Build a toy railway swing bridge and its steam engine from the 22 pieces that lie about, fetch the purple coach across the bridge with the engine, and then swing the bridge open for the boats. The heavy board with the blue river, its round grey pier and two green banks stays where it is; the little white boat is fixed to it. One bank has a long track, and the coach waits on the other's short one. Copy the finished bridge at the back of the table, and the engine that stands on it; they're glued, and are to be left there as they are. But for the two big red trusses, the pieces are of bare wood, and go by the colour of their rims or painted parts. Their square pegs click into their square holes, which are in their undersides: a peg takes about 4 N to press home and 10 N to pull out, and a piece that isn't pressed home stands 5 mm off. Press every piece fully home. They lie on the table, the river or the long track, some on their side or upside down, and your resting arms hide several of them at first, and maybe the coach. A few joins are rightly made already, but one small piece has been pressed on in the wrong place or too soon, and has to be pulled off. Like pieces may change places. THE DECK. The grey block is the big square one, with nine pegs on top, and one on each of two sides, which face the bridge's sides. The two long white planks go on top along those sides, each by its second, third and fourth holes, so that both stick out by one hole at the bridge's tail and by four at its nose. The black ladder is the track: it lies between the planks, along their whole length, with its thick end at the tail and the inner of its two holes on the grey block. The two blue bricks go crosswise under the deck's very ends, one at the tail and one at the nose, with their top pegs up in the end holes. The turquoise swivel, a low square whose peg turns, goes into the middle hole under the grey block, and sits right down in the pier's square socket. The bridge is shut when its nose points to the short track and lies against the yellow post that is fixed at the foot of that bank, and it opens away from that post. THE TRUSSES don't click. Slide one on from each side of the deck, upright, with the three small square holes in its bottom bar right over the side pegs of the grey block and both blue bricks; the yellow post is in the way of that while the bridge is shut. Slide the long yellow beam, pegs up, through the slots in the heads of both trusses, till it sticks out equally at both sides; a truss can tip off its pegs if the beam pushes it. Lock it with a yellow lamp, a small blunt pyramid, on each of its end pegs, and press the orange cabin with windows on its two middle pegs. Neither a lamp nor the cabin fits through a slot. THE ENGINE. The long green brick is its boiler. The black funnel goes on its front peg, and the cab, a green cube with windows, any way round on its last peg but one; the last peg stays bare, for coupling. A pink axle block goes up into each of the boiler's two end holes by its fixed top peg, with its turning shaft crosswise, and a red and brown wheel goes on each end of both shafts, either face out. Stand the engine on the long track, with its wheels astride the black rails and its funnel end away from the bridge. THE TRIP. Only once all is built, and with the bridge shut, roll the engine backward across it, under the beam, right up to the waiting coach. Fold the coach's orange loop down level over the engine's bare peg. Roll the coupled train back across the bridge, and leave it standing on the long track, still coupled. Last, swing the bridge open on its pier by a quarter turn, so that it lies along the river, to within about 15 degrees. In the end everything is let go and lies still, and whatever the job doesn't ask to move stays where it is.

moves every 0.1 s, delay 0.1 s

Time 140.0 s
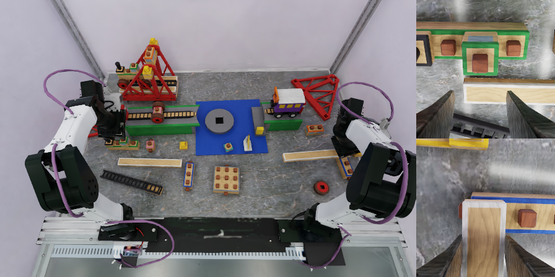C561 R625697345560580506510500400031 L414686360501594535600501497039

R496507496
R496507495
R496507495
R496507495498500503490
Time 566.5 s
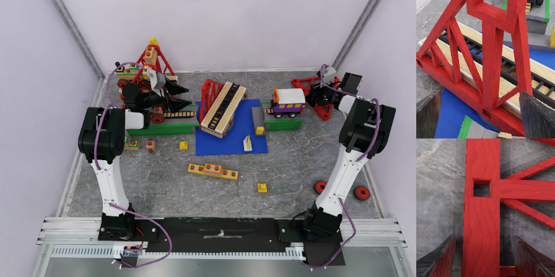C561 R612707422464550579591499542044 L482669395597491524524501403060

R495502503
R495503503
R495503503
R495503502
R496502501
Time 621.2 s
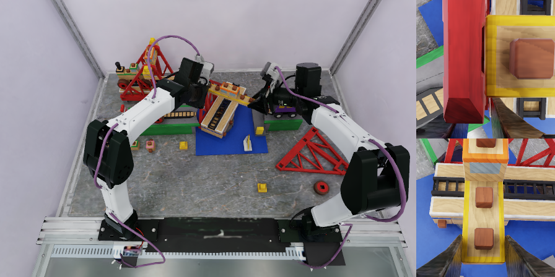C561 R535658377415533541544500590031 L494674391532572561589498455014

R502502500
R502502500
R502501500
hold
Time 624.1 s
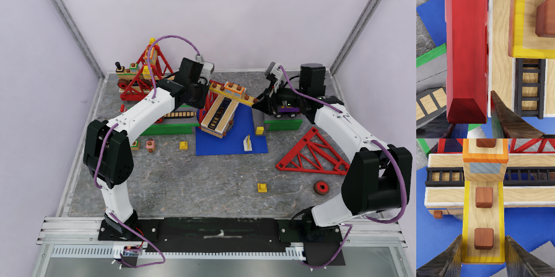C561 R538659377417535544547502588031 L494674391533572561589497455014

R500498496502498501490
R500501498
R500502500
hold
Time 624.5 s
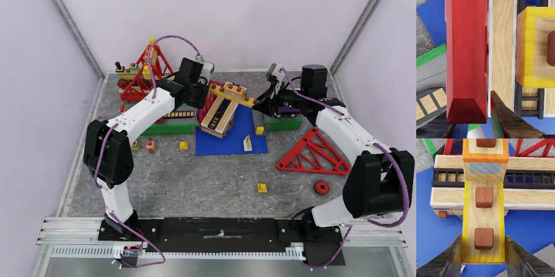C561 R538659375416533542545501589031 L494674391533572561589497455014

hold
hold
hold
hold
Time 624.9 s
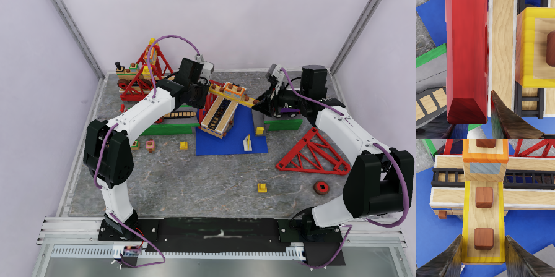C561 R538659375416533542545501589031 L494674391533572561589497455014

hold
R499501499
R497502497498499500490
R497502497
R498502498
R499502498
R499502498
R499502498
R499502498
R499502498
R499502498
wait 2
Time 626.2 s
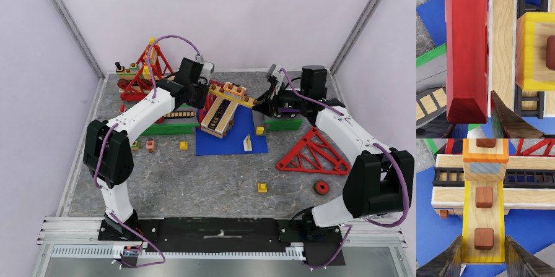C561 R538659375416533542545502589031 L494674391533572561589497455014

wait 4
R498499502
R497498503
R495498504
R494498505
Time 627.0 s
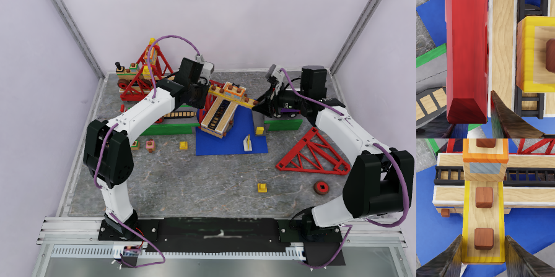C561 R538659375416534542545502589031 L494674391533572561589497455014

R494499506
R496500507
R497501507
R498502507
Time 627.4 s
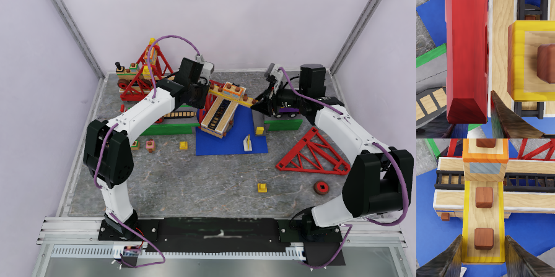C561 R537658375415533541544501590031 L494674391533572561589497455014

R498504505
R498505505
R497505503
R496504502
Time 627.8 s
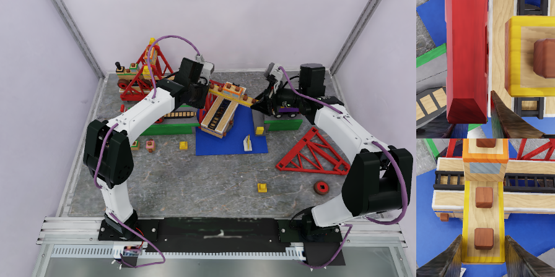C561 R537658376415533541544502590031 L494674391533572561589497455014

R496503501
R497503501
R498501502
R499500502
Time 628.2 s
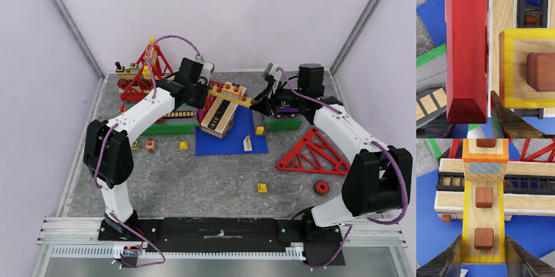C561 R536658375415533540543502590031 L494674391533572561589497455014

R500500503
R501499504
R502499506500503500490
R503500507
R503500507
R503500508
R501500507
R500500507
R499501507
R499501507
R498501507
R497502506
R497502506
R498502507
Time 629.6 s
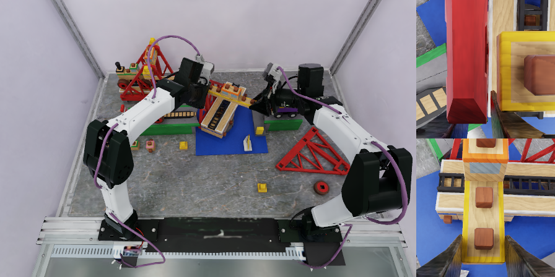C561 R535658375415533540543502590031 L494674391533572561589497455014

R499503507
R500503507500503499490
R500503506
R500503504
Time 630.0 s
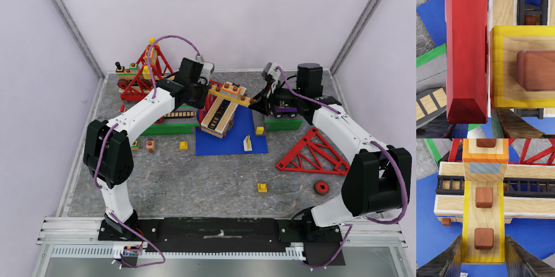C561 R535658376415533541544502590031 L494674391533572561589497455014

R501502503
hold
hold
hold
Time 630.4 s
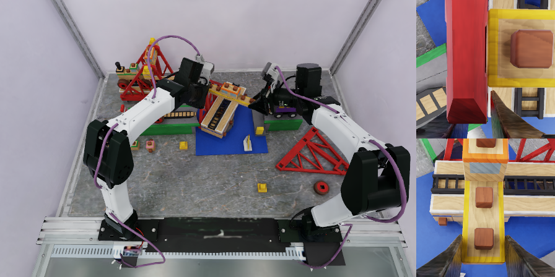C561 R535659377416534542545502589031 L494674391533572561589497455014

hold
R502500499
R503500499
R505500499
R507500498
R506500498
R504499496
R502499496
R501498495
R501498495
R501497496
R503498498
R504498499
R505498500
R504498500
R503500500
R502502499
R502503497
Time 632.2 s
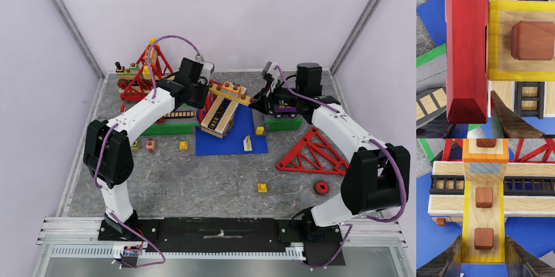C561 R535659377416534543546502589031 L494674391533572561589497455014

R501503496
R500503495
R499503494
R500502494
R500501494
R500499495
R500498495
R500499496
R499499497
R499500497
R498501498
R498500498
R498500498
R499500498
hold
hold
R501500498
R502500497
R503500496
R504500496
R505500496
R506499496
R505498496
R504497497
R505498498
R505499499
R505500499
R504501500
R503501498
R502502497
R501503497
R500503496
R500502495
R501502495
R501501495
R500500494
R500500496
R500500497
R499500498
R499500499
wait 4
R500500498
R501500497
R503499496
R504499495
R504499495
R505498496501500500490
R505498497
R505497498
R505498498
R505499499
R504501499
R504502499
R503502498
R502502497
R501503496
R500504495
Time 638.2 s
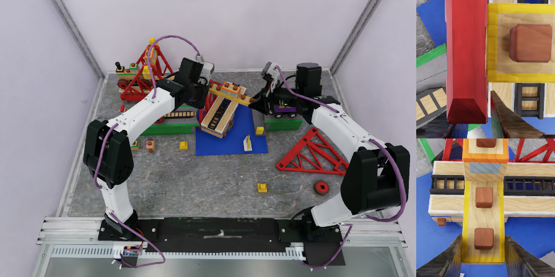C561 R535659377416534542545502589031 L494674391533572561589497455014

R501503494
R501500494
R501498494
R501497494
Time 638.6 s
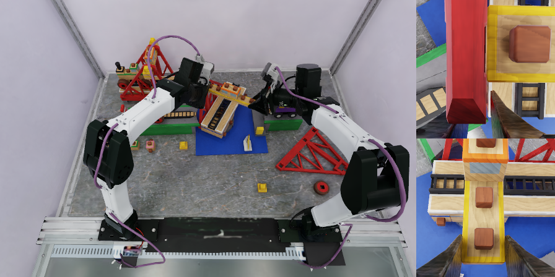C561 R535659377416534542545501589031 L494674391533572561589498455014

R500497495
R500498496
R500498498
R499498498
R499498498
R499498498
R499498498
R500498499
R500498499
R500498498
R500498498
R500498499
R500498499
R501498499
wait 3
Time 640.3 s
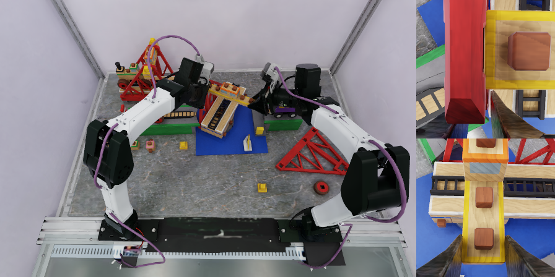C561 R535659377416533542545500589031 L494674391533572561589498455014

hold
R501502500
hold
hold
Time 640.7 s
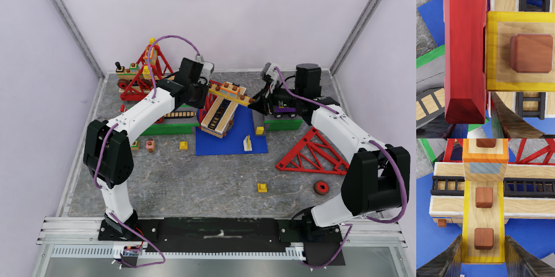C561 R535659377416533542545501589031 L494674391533572561589498455014

hold
R502501501
R504502501
R505502501
R505502501
R506502501
R507502501
R504502499
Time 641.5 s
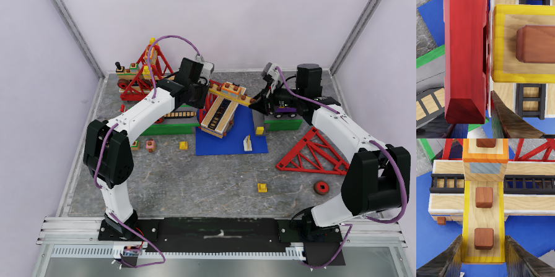C561 R536659377416534543546501589031 L494674391533572561589498455014

R501502498
R498501496
R497502495
R496501495
R496500495500498501490
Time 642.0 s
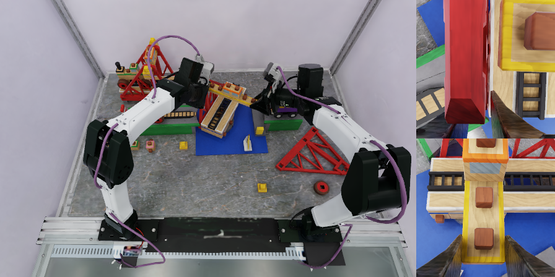C561 R537659377417534543547502588031 L494674391533572561589498455014

R497497496
R497496496
R498496497
R499496499
R500496500
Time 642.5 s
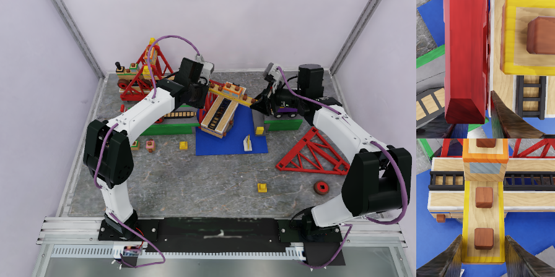C561 R537659377417534543547502588031 L494674391533572561589498455014

R501496502
R500496503
R499497503502498501490
R499498503502498501490
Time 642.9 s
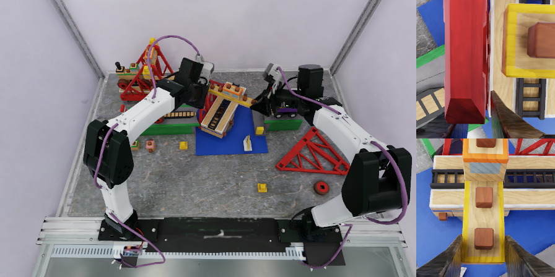C561 R537660376417535543547503588031 L494674391533572561589498455014

R498499504502498501490
R497498503502498501490
R496498503502498501490
R495498503502498501490
R495497503502498501490
R495497503502498501490
R494497503502498501490
R494497503502498501490
R494497503502498501490
R494497503502498501490
R495497503502498501490
R495497503
R497497503
R498498503
R498499502
